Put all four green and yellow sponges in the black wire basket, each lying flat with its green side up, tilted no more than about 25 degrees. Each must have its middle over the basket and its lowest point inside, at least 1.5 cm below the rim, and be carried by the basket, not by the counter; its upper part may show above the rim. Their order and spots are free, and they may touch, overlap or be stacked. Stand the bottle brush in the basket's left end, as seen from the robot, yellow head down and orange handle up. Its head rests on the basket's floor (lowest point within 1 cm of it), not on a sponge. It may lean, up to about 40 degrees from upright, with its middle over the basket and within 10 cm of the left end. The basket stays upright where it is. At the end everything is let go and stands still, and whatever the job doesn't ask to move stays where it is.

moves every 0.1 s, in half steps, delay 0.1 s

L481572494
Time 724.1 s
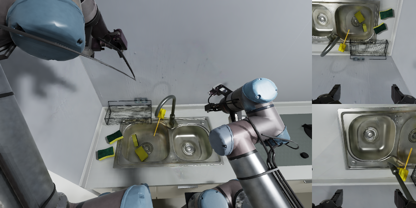C548 R577638361500588548400499500088 L459560359498586551400499497087

L462644487
L448700480
L440736477
L437748474
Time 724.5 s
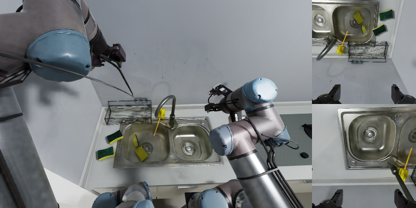C548 R577638361500588548400499500088 L455573358498586550400499497087

L438750472501502503500
L440748471499512508500
L440746471499524515500
L441744469495540526500
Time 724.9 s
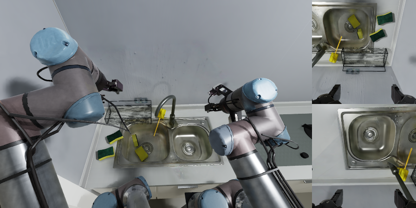C548 R577638361500588548400499500088 L448603355498586550400498499087

L441744469490556535500
L441742469483566543500
L441742469476574547500
L438742470465578552500
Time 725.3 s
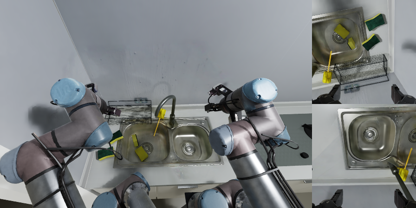C548 R577638361500588548400499500088 L441632351496588548403486519087

L438742472458580553500
L434742477448580552500
L434742482442582552500
L431742485435580548500
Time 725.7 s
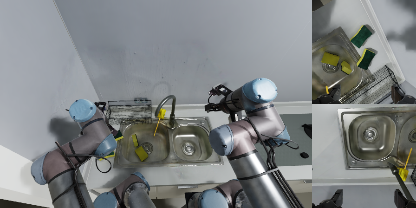C548 R577638361500588548400499500088 L434657349491592537417473548087

L430740489430580544500
L432736489428576539500
L431730491427574534500
L441700493439560524500
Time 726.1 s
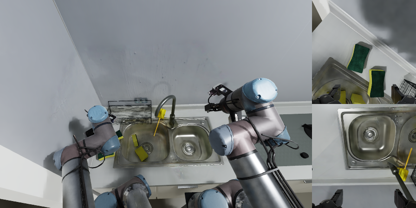C548 R577638361500588548400499500088 L424690347480597513447478582087

L449672493452546517500
L462630493469530511500
L472598495481518506500
L483564494490508503500
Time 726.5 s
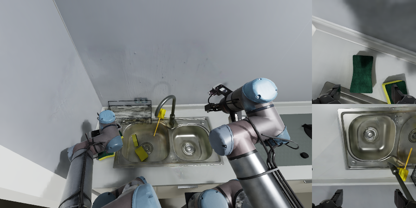C548 R577638361500588548400499500088 L418711347473596497467494594087

L489538496496504501500
L492520497
L496510499
L498504499
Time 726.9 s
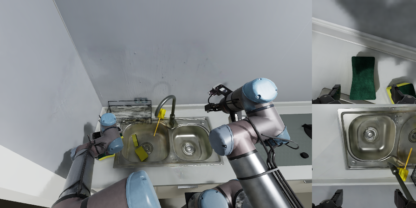C548 R577638361500588548400499500088 L416717346472596495470497595087

hold
hold
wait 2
L490554492496500499500
L482606485492500499500
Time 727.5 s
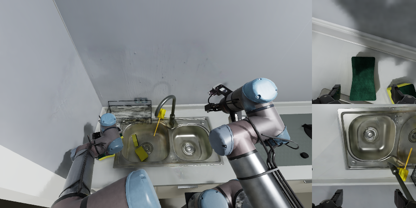C548 R577638361500588548400499500088 L416718346472596494470497595087

L474624485494500500500
L471624486
L474596489
L480568491
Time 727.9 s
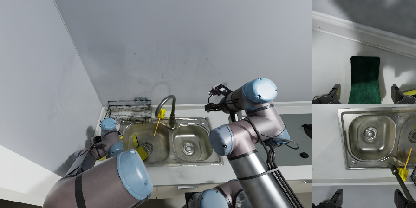C548 R577638361500588548400499500088 L414731345473596492470499595087

L487544494500500500494
L491528495500500500494
L494518498500500500460
L496512499500500500460
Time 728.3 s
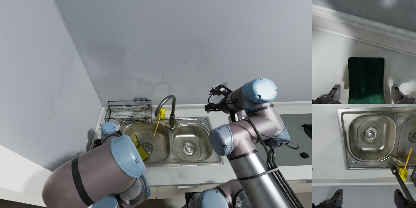C548 R577638361500588548400499500088 L412738344473596492470499595086

L498506499500500500460
L498504499500500500460
L500502500500500500460
L500500500500500500460
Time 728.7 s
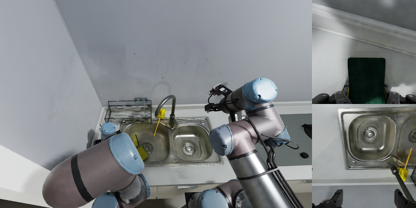C548 R577638361500588548400499500088 L411739344473596492470499595054

L500500500500500500460
L500500500500500500460
L508458509500506500460
L513416517500512500490
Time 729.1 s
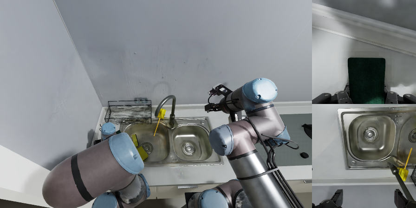C548 R577638361500588548400499500088 L411739344473596492470499595052

L539382553499542497490
L561362587496568494490
L584364618494592492490
L603372639495608490490
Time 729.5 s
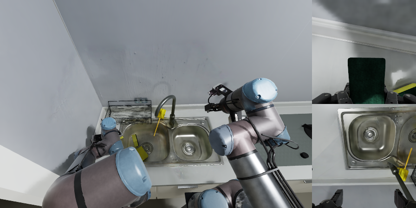C548 R577638361500588548400499500088 L415727349473596495483500599052

L615382658495614490490
L626390670495616490490
L634400683494618492490
L640408691494616492490
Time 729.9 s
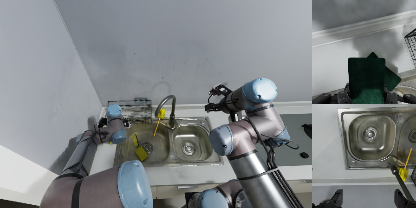C548 R577638361500588548400499500088 L426714365476597503523502597052

L644420697494616492490
L645432700494616492490
L646450698494616492490
L643466695494616492490
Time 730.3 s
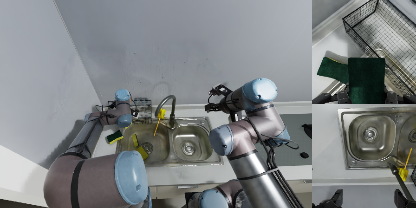C548 R577638361500588548400499500088 L444703391484598512570503571052

L630490677494610492490
L619510659494606494490
L596532628496586494490
L578546601497568497490
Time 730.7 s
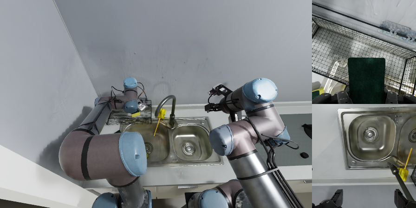C548 R577638361500588548400499500088 L458700410493599514593501537052

L553552567499546497490
L534554543499528497490
L519540524501514498490
L511526512500508500490
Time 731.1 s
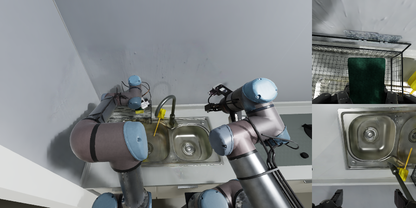C548 R577638361500588548400499500088 L467707422499599514600500510052

L506514506
L503508503
L502504501
hold
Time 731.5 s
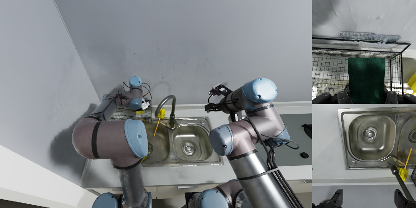C548 R577638361500588548400499500088 L468709423499599514600500508052

hold
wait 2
L503556497498500499490
L504614493497502497490
L504638493
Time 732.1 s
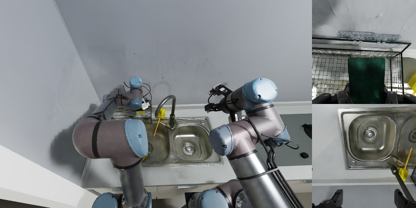C548 R577638361500588548400499500088 L468711423499599514600500507052

L504644495499502497490
L501618496
L499590497
L498562499
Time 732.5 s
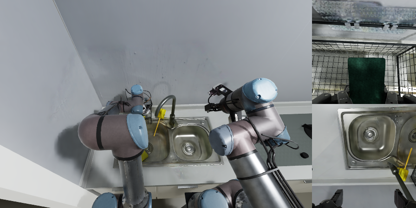C548 R577638361500588548400499500088 L468727423500599513600499506052

L498542499
L498524499500498500524
L498514499500498500524
L498506499500498500524
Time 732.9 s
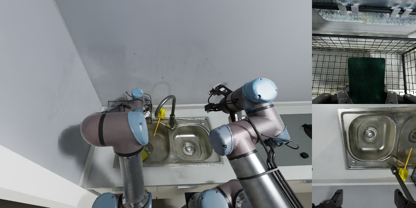C548 R577638361500588548400499500088 L468733422500599513600499506052

L500504500500500500524
L500502500500500500524
L499500502500500500509
hold
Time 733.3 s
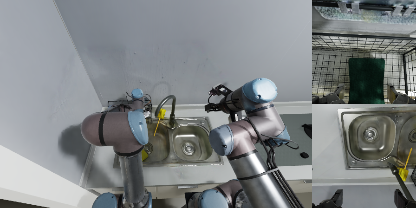C548 R577638361500588548400499500088 L468734422500599513600499507076

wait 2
L499434496500498500500
L498372487500496500500
L495370484501468503500
L491388482502442507500
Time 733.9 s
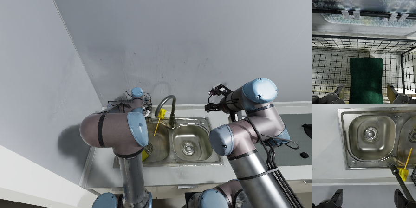C548 R577638361500588548400499500088 L468728422500599513600500507076

L482418477502416507500
L477438473503398510500
L463442460504390508500
L452440448504386508500
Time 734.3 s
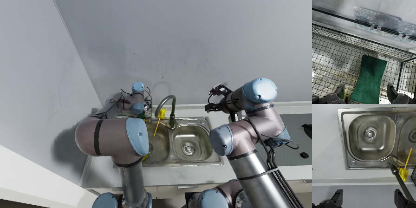C548 R577638361500588548400499500088 L466717419493599512593502537076

L437442432504384508512
L424444419504384506512
L411452408504384506512
L403460399504386506512
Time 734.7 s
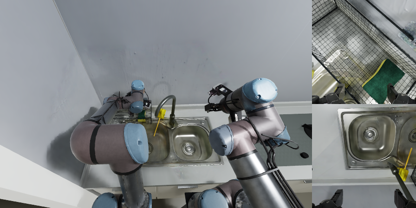C548 R577638361500588548400499500088 L461711414486599509570504571076

L397472393504386506506
L394482390504386506500
L392496389504384506500
L394508390504384506500
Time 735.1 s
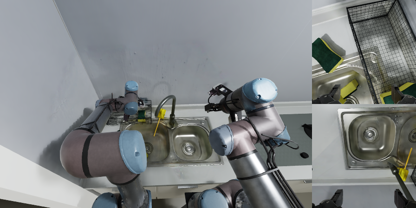C548 R577638361500588548400499500088 L447707400480598501523503597087

L396522395502386505500
L400534398502390505500
L410546410502406505500
L418554419501420504500
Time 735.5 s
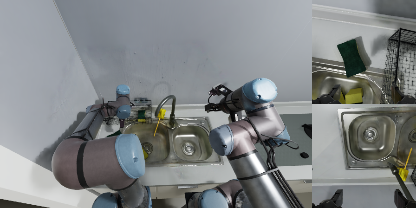C548 R577638361500588548400499500088 L435709388480598493476502597087

L439556439501444503500
L454556455501462503500
L472542471502478501500
L482528483502488501500
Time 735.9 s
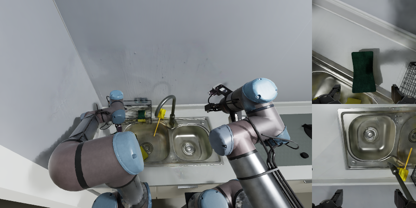C548 R577638361500588548400499500088 L427715380481597488451501587087

L491516490
L496508494
L499504497
hold
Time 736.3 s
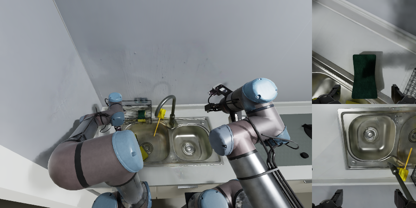C548 R577638361500588548400499500088 L425718378481597488448501586087

hold
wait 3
L492552493501500504500
L484604486501498509500
L478622484502498507500
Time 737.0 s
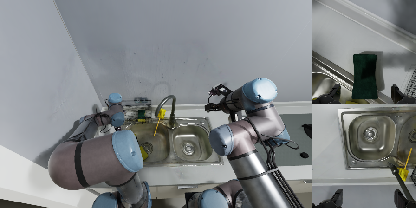C548 R577638361500588548400499500088 L425720378481597488448500585087

L474624483
L479596487
L485570488
L490546492500500500494
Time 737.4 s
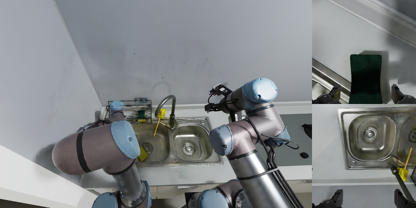C548 R577638361500588548400499500088 L422734376479597489447498585087

L493530496498502499494
L495518496498502499460
L496512499498502499460
L498508499500500500460
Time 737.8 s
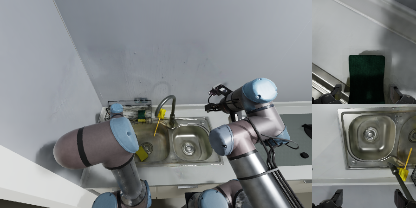C548 R577638361500588548400499500088 L421738376479597488447499585083

L498504499500500500460
L500502500500500500460
L500502500500500500460
L500502500500500500460
